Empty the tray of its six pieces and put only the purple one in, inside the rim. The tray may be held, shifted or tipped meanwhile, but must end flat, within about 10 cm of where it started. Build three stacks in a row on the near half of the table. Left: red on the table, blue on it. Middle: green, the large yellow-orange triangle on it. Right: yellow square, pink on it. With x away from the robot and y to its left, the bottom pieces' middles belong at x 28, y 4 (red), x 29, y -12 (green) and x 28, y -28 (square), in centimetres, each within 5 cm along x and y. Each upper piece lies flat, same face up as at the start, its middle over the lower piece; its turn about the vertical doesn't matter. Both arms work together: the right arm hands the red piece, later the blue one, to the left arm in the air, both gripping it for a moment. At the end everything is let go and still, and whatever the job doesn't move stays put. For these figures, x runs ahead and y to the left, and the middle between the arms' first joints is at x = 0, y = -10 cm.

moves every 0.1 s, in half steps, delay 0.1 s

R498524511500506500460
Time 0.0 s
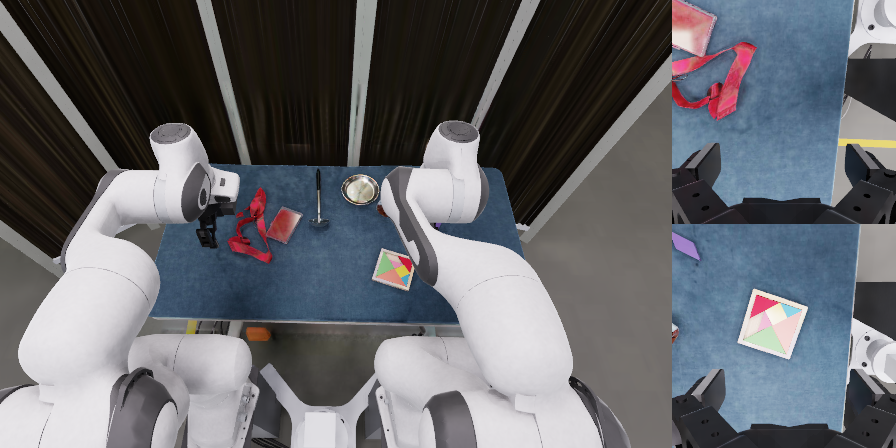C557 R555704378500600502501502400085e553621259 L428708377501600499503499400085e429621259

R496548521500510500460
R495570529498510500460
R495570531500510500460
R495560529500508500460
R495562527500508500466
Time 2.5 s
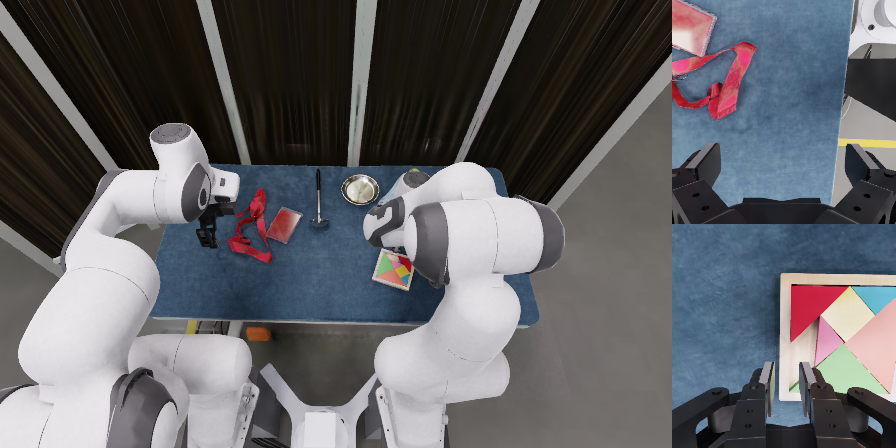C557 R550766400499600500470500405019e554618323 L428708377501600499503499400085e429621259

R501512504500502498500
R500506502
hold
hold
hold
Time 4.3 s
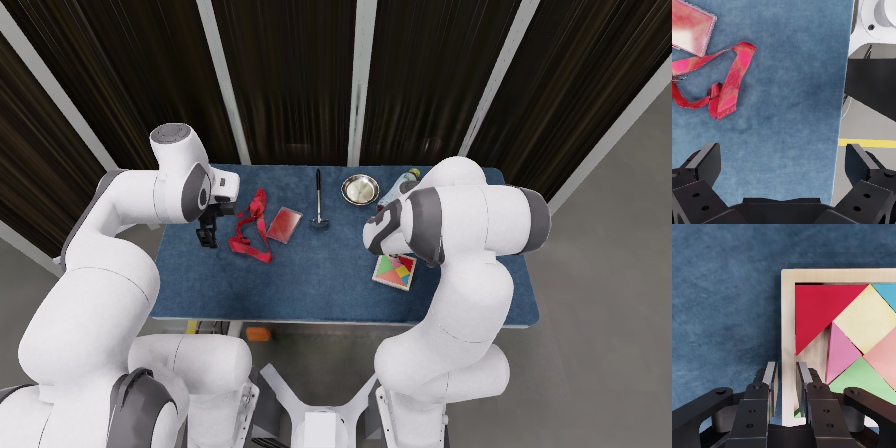C557 R550776400500600500468500405012e554623333 L428708377501600499503499400085e429621259

R500500500500500500491
R500500500500500500491
R500500500500500500491
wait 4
R495498505500490500491
R490496512500478500491
R482496524500476502491
R479498532498476502491
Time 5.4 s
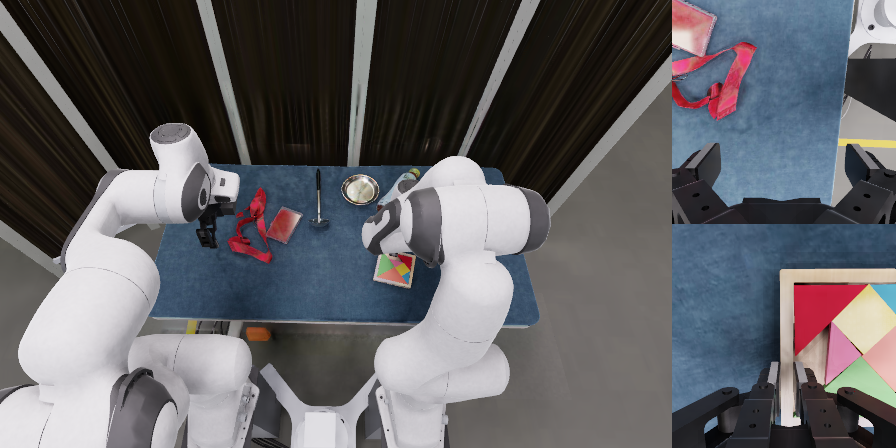C557 R548775402500600500480500402009e554623333 L428708377501600499503499400085e429621259

R478502534498476500491
R476502535500478500491
R480504526500476500491
R487506517500476500491
R496504509500486500491
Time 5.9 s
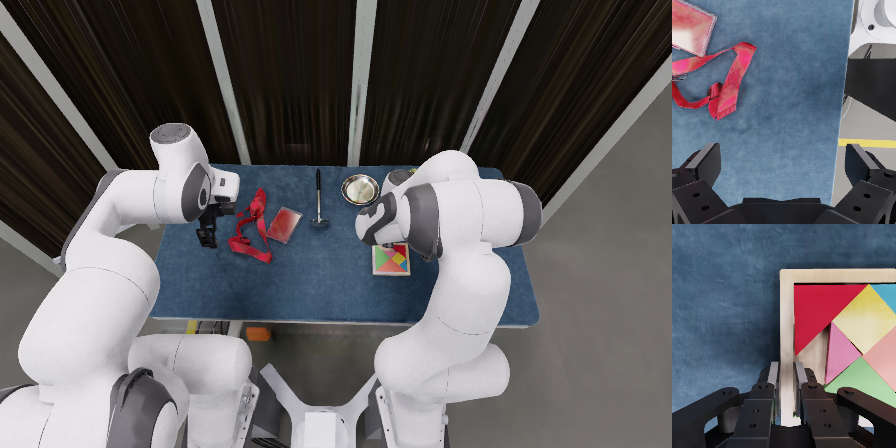C557 R543776409500600500501500400009e554625337 L428708377501600499503499400085e429621259

R499500504
R498500500500500502514
R498500500500500500509
R498500500500500500509
hold
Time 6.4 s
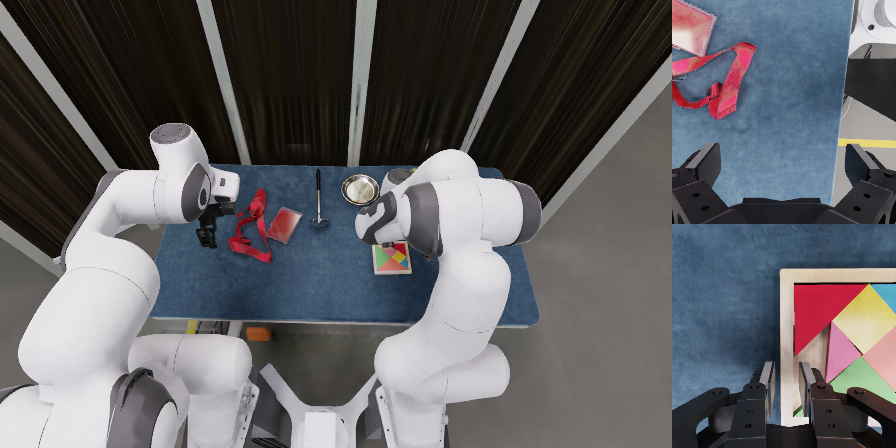C557 R543776410500600500504500400018e554625337 L428708377501600499503499400085e429621259

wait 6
R500488500
R500476500
R503472495497486505482
R506478487496470509482
R513488479494466513485
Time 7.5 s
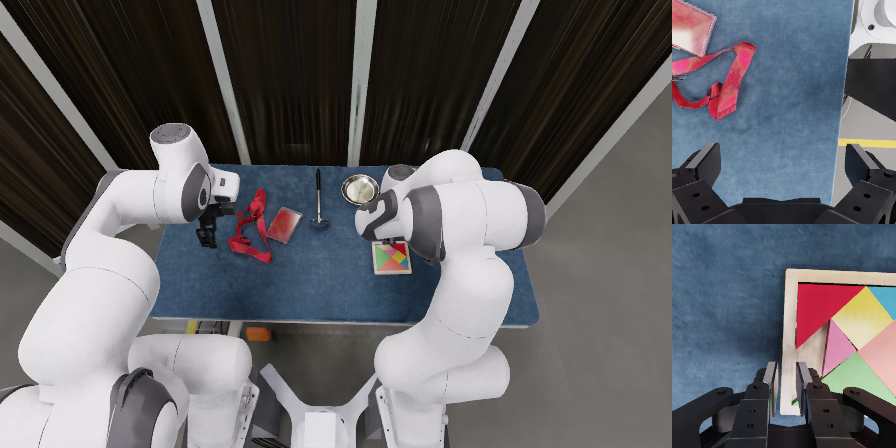C557 R543772410499600499512499401010e554624334 L428708377501600499503499400085e429621259

R515488473496466511495
R515486469496466511500
R515486469496466511500
R517490471496466511500
R515492473496468511499
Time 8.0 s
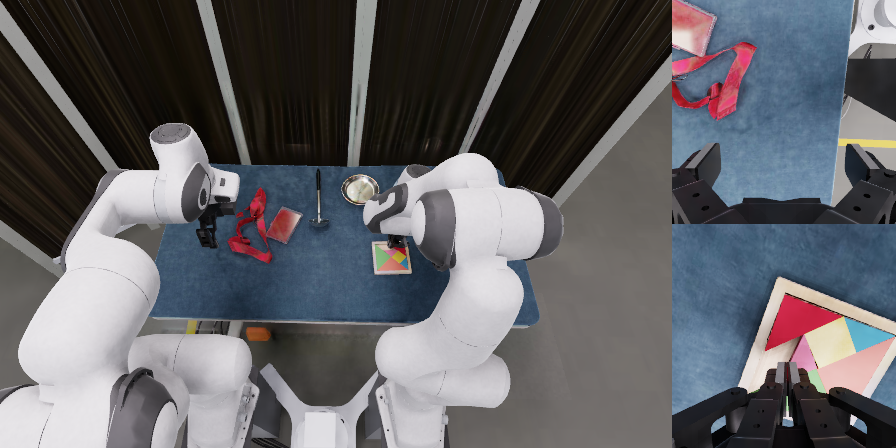C557 R548769402490599492546497411002e558621330 L428708377501600499503499400085e429621259

R509494480497480507499
R507496484499484504499
R507496484499482504499
R509498482497482507499
R508496486497486507499
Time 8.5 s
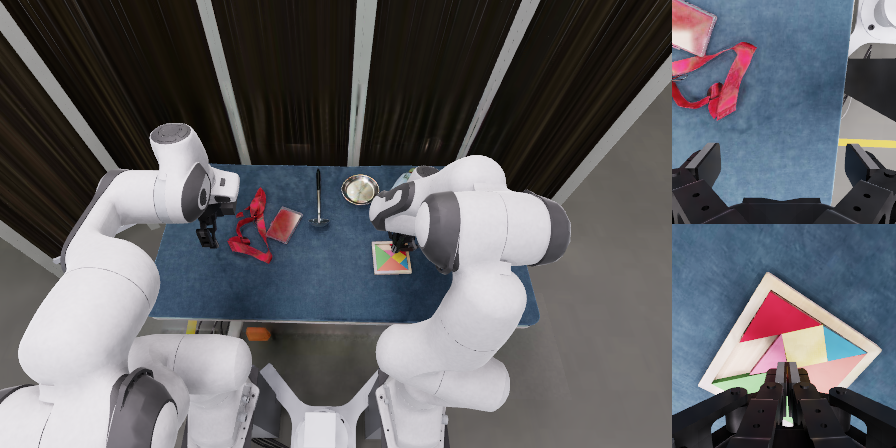C557 R550769398487598488560498420002e559620328 L428708377501600499503499400085e429621259

R504498487499484506499
R504500487499478506499
R508502486497478507499
R506500491497488505499
hold
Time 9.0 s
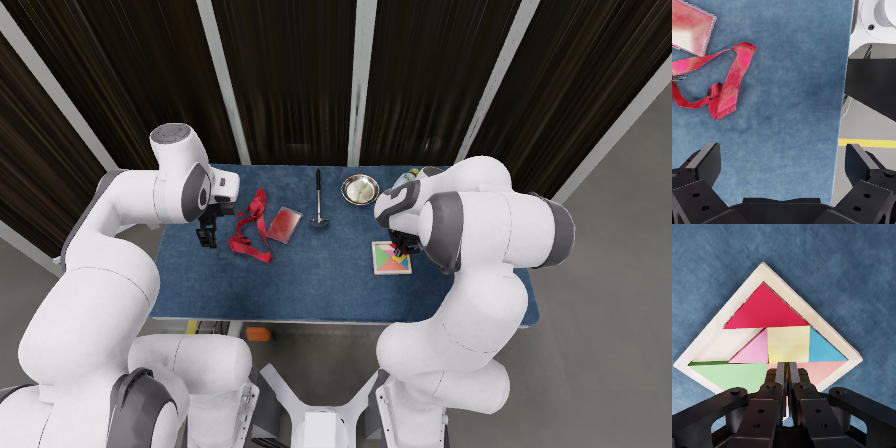C557 R552769395485597484573500431002e560620327 L428708377501600499503499400085e429621259

hold
hold
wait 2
R500510500
R500518500
R500522500
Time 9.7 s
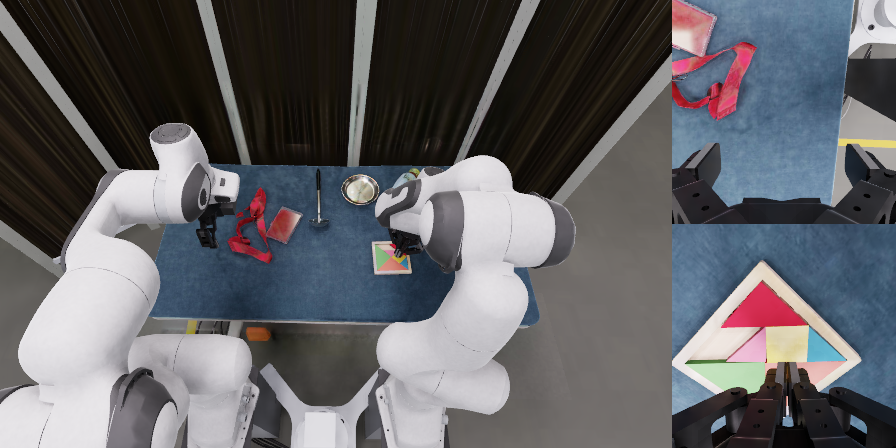C557 R552770395484597483573500432002e561621328 L428708377501600499503499400085e429621259

R502516502
R502512502
R502512502
R502512502
R502508502
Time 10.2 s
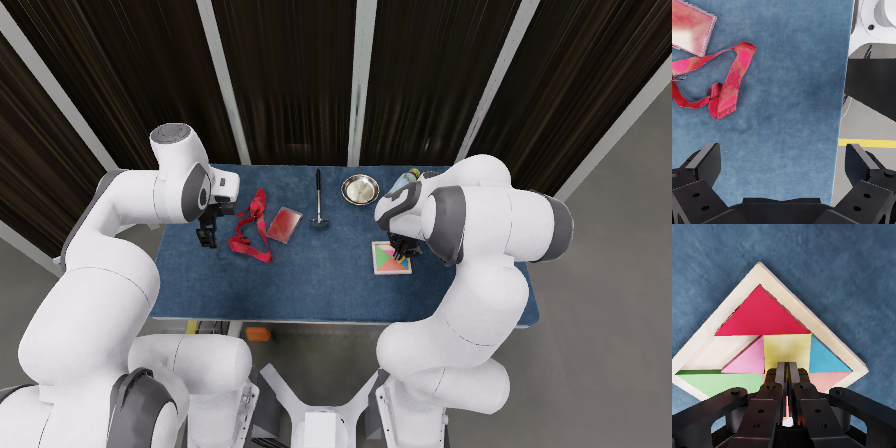C557 R552774395484597483573500432002e562622331 L428708377501600499503499400085e429621259

R500506502
R500506502
R500506502
R500506502
R500504502
R502504502
R502504502
R500504502
R500504502
R502504502
R504504501
R507504503502504500499
R501504506
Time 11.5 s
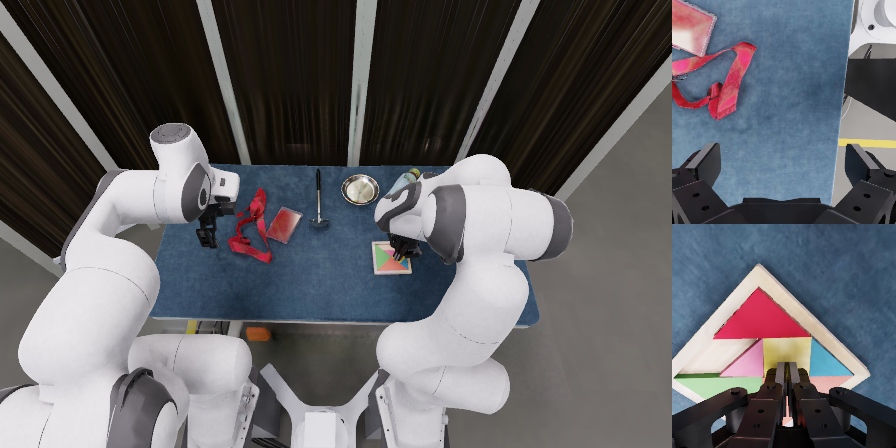C557 R552774395484597483573500432002e562623332 L428708377501600499503499400085e429621259

R496506509
R488506512
R482506515
R482506513500498498499
R484506511
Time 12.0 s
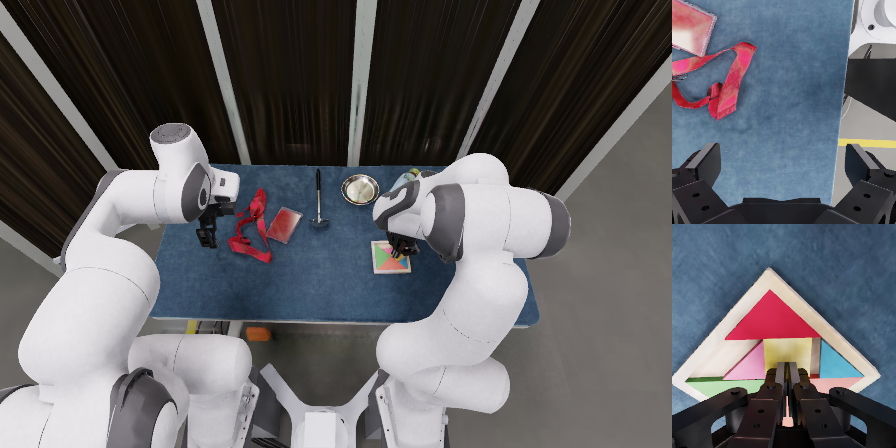C557 R550774397484597484572501431002e562623333 L428708377501600499503499400085e429621259

R484506511
R484504511498498500499
R484506511
R484506511
R489506508
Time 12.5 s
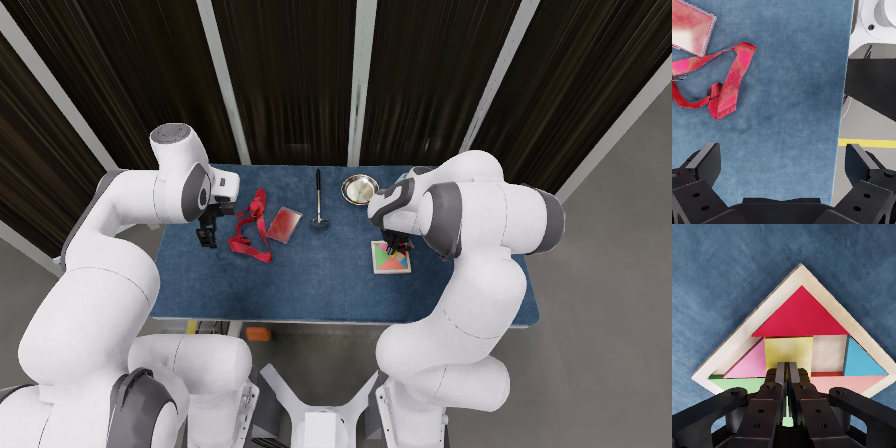C557 R547774400485597483573500432002e561624335 L428708377501600499503499400085e429621259

R494506503
R503504493
R510504488
R513504483
R515504481
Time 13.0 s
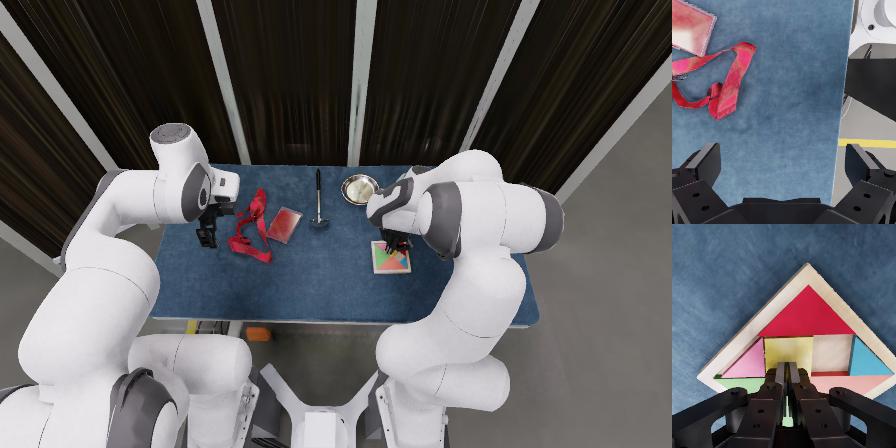C557 R546774400485597483573500432002e561624335 L428708377501600499503499400085e429621259

R513504483
R513504483
R510504488
R505504493
R501496496
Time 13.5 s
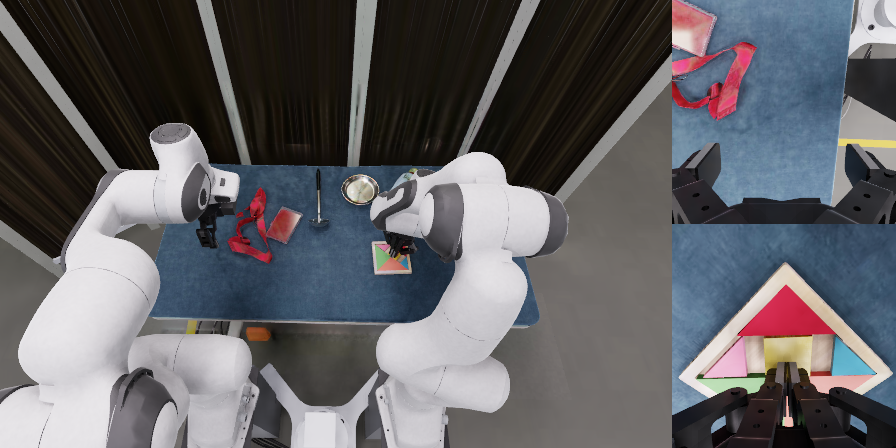C557 R549774398485597483573500432002e561623333 L428708377501600499503499400085e429621259

R501486496
R504484501511498492540
R505486507519496482540
R505500505524496477537
R507506507522498478528
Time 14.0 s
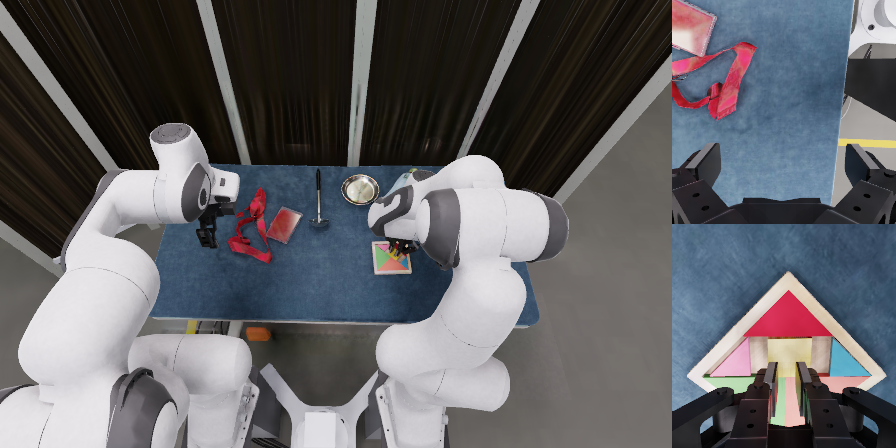C557 R549772398494600494575500434023e559621330 L428708377501600499503499400085e429621259

R512504508514500487519
R508500501503500495511
hold
hold
hold
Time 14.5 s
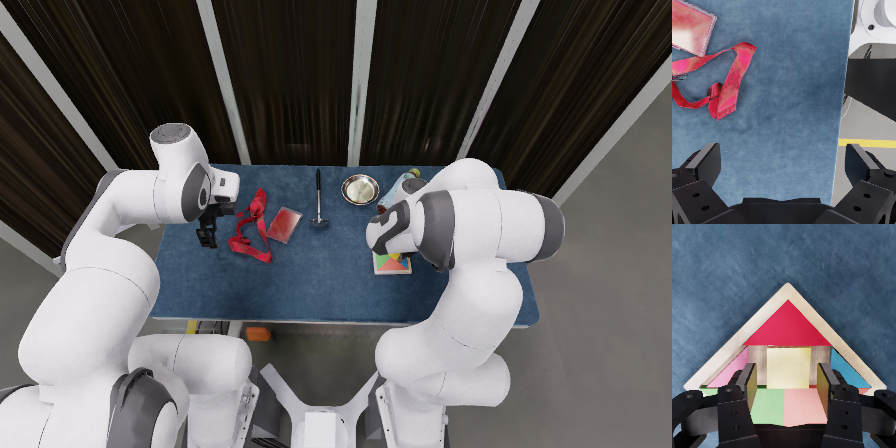C557 R551773399499600500575500434043e558621329 L428708377501600499503499400085e429621259

hold
R502504500
R502512500502502500500
R502518500502504500500
R502516500
R500512502
R501508504
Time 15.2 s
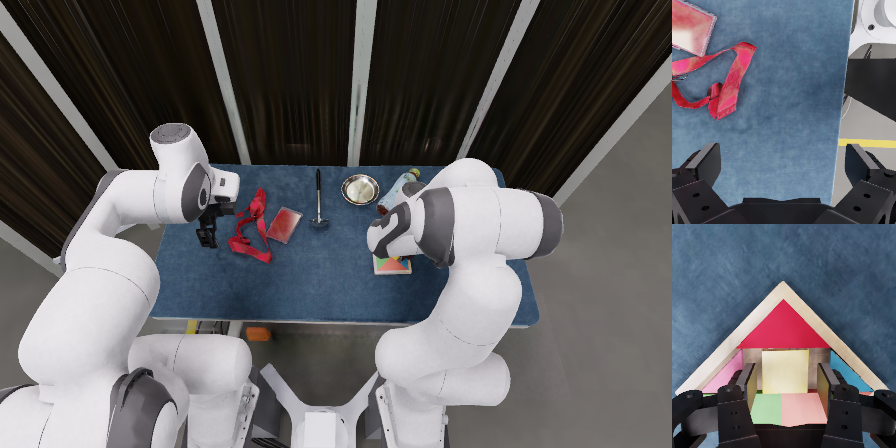C557 R551775399499600500574500433043e558622331 L428708377501600499503499400085e429621259

R500508502
R500506502
hold
hold
R500502502500500498460
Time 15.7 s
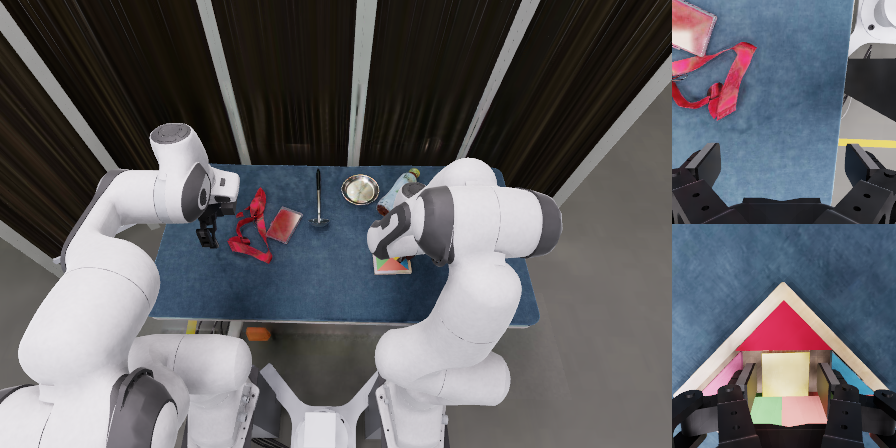C557 R551776399499600500574500433043e558622332 L428708377501600499503499400085e429621259

R500502502500500498460
R500502502500500500461
R500502500500502500470
R500502500500500500469
R500502500500500500469
